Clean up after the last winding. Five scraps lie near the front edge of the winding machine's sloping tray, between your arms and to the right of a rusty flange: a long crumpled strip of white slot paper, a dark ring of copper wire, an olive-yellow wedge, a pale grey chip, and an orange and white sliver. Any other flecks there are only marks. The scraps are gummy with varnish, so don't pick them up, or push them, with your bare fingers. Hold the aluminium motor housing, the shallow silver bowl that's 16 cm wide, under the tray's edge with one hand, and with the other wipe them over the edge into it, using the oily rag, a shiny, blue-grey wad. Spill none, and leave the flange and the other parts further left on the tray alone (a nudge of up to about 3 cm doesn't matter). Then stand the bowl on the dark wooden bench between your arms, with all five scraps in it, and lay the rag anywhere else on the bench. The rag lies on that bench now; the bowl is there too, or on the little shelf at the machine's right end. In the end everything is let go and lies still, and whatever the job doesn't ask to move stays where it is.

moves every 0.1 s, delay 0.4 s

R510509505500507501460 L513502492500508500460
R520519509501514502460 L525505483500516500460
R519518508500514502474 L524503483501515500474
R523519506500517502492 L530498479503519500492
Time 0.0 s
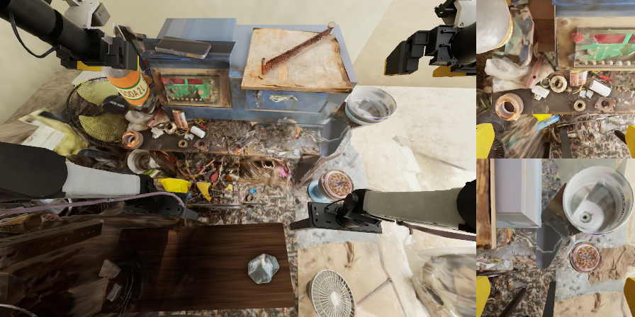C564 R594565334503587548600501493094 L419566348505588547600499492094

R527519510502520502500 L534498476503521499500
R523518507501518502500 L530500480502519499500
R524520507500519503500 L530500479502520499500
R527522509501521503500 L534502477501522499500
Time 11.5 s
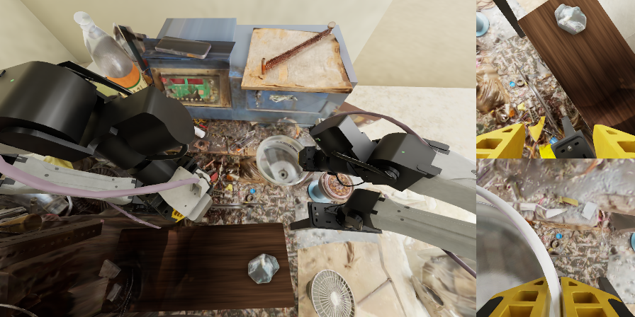C564 R545618307480586548598519507005 L475587267536589472446496416048

R487524485498492492495 L494502482498512497500
R482524482499490492495 L494503480498512496500
R475524479500487492495 L493504477498514496500
R485519484500491493495 L493503483498511497500
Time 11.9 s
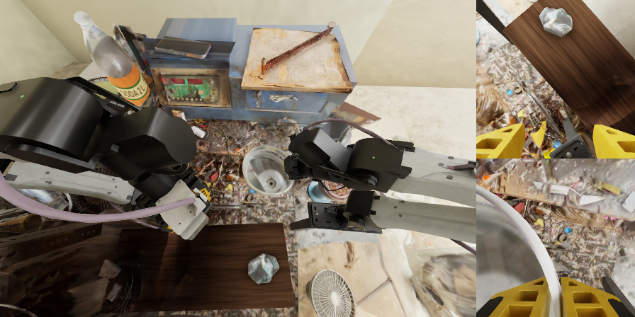C564 R534621302475586544596518519005 L474589261534588468436496423048

R485516485501491494495 L493503483498511497500
R479513482502489496495 L492503480498513497500
R472514477502486496495 L490504477498515497500
R481511484502490496495 L491502482498511497500
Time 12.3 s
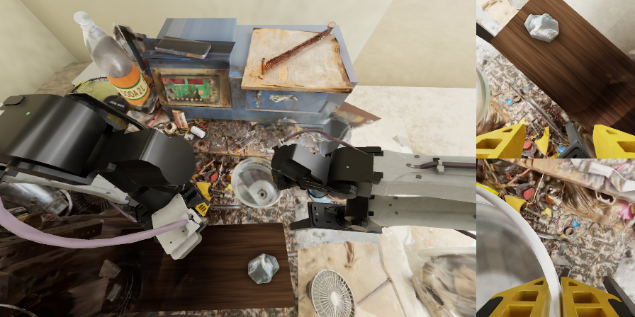C564 R525626296471588539593516532005 L473591256532587463428497431048

R481510483502490496495 L490503482498511497500
R478511479502489496495 L489503480498512497500
R473512473502486496495 L488505478498514497500
R482511481502489496495 L490503483498510497500
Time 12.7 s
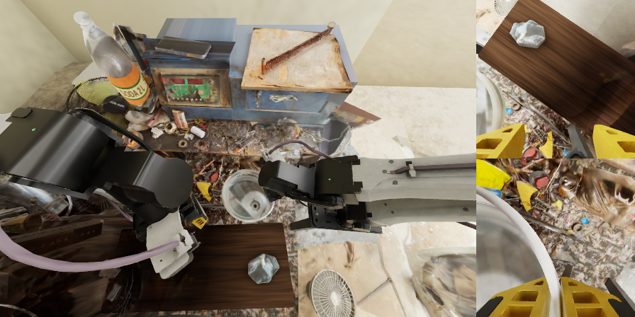C564 R517629289467588535588516544005 L471593250529587460420499440048

R483512480502489496495 L489503483499510497500
R480513477503487496495 L488503481499511497500
R474514470503484496495 L487505480499512497500
R483513478503488495495 L490504487499508498500
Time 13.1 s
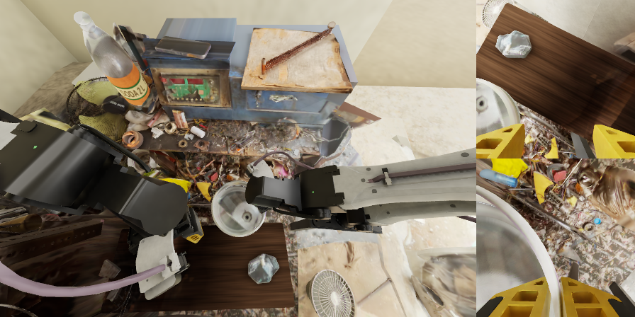C564 R508630282462587530582516555005 L469595244525586456413500451048

R483513478502488495495 L490504487500508498500
R480514476502487496495 L489504484499509497500
R474515470502484496495 L487505481499510496500
R483515477502487496495 L490505487500507498500
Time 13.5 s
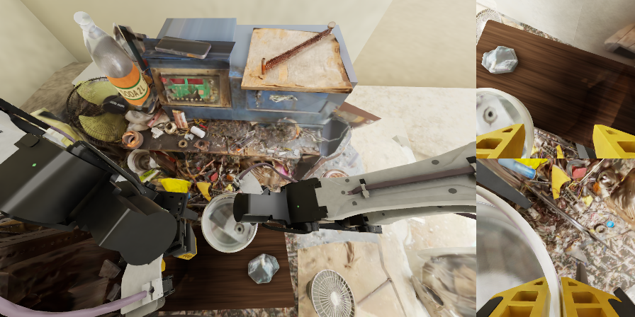C564 R500632274458587526574516565005 L465596238521585452407502463048

R483516477503486495495 L490504487500506498500
R481517475503486495495 L490505485500507497500
R475518469503483496495 L488508482500509497500
R483516476502486496495 L491507488500506498500
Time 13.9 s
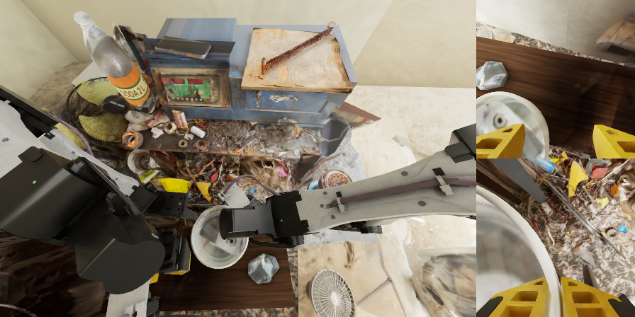C564 R491633266455587521565516574005 L462598232518584449403505475048

R484518476502485496495 L491509486501508499500
R482520474502483496495 L490511481501510498500
R479522471502481496495 L488513479501512498500
R485524474503478495495 L489517478500514498500
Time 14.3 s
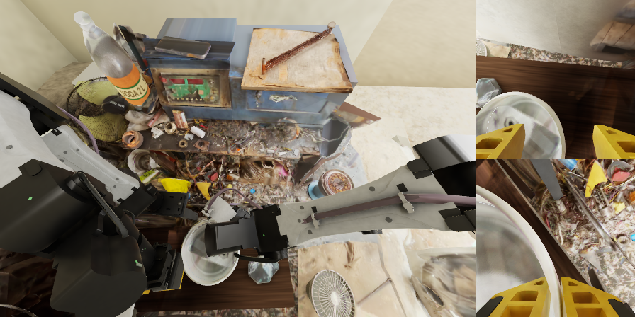C564 R482635258453587515555515582005 L458600226515583446401508485048

R490525479503478496495 L492518479500514497500
R495524484503479496495 L493517482500514498500
R501527489502485495495 L493511490500510499500
R505529493502490495495 L494504495500507500500
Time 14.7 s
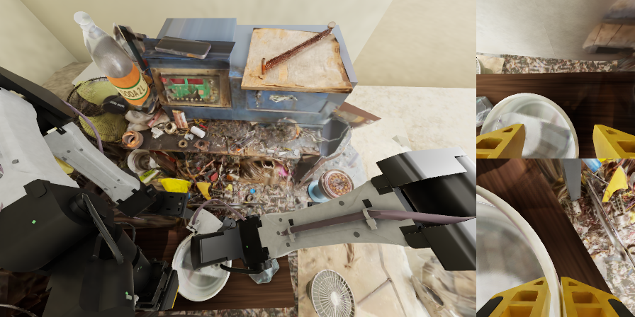C564 R474638250451587508543516589005 L455603219510582444401510497048

R506529496502494495495 L494501497499505500500
R508529498502496495495 L495500497499504500500
R511527498502497494495 L495500498499503501500
R512527499502497494495 L495500498
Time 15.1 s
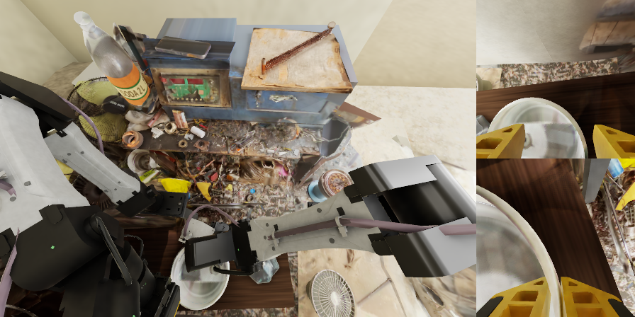C564 R470641246449586502528515595005 L455608215507582444401513507048

R513527499502497494495 L496500498
R513529499501497494495 L497500499
R515531499502497493495
R517529500502497493495
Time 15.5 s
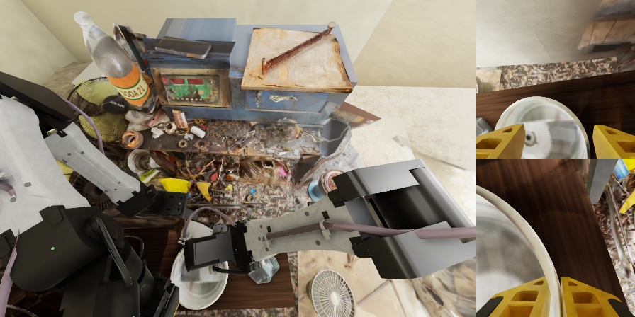C564 R469644246449586501526515595005 L454608214506582443401513509048

R518527500502497492495
R518524500502498493495
R518524501502498493495
R518524501502498493495
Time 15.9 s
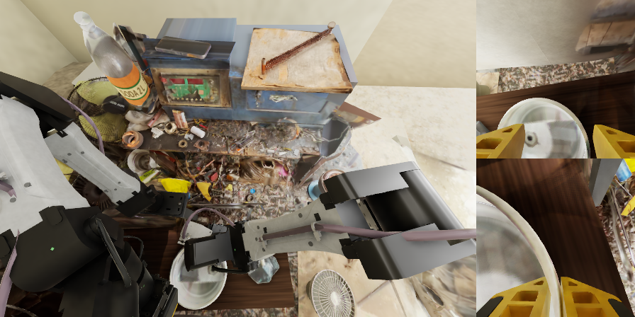C564 R468646245448585500526515595005 L453608214504582443401512510048

R519524501502498492495
R518522500502498493495
R512515499501498495495
R506507499500498497495
R502501499
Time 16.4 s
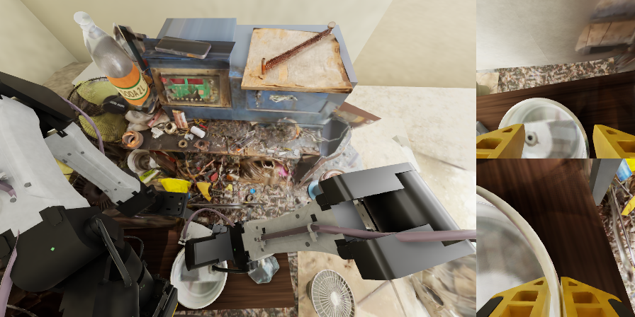C564 R468648246448586501525515596005 L453608214504582443401512511048

hold
hold
hold
hold
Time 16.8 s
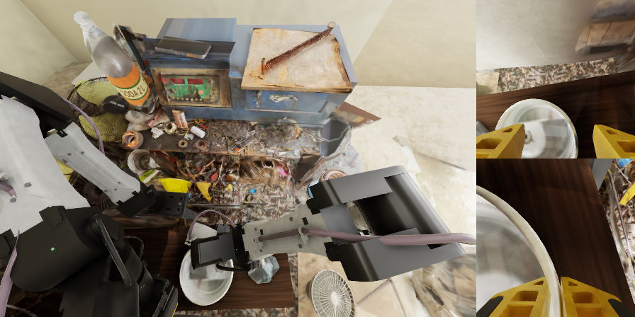C564 R472652246453588501524512596005 L453608214504582443401512511048

hold
hold
hold
R499499501500501501533
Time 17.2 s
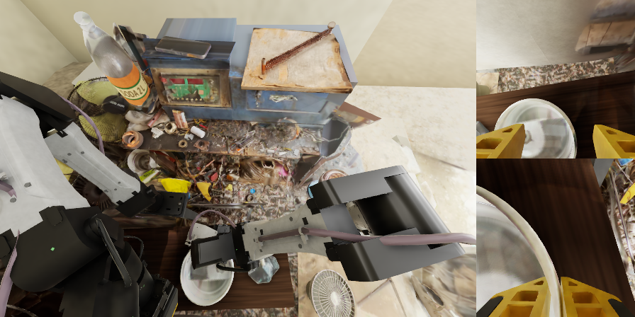C564 R472653245453589500524512596005 L453608214504582443401512511048

R499499501500501501533
R499499501501501501520
R499499501
R499499501
R499499502
